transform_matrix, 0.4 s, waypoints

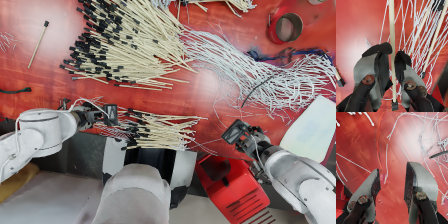R 267 -276 152, 16 29 -94, 87 -49 0, 29. L 217 221 87, 1 -17 -99, -98 -19 2, 3. Camera 403 -7 722, -21 -4 -98, 19 -98 0
right matrix: 0.465 0.870 0.162 0.267 0.819 -0.493 0.294 -0.276 0.336 -0.004 -0.942 0.152; gripper: 0.029
left matrix: 0.188 -0.982 0.009 0.217 -0.967 -0.187 -0.171 0.221 0.169 0.024 -0.985 0.087; gripper: 0.003

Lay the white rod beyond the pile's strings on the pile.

right matrix: 0.466 0.870 0.163 0.267 0.819 -0.493 0.294 -0.276 0.336 -0.004 -0.942 0.152; gripper: 0.030
left matrix: 0.107 -0.992 -0.064 0.164 -0.981 -0.095 -0.171 0.057 0.163 0.081 -0.983 0.094; gripper: 0.000
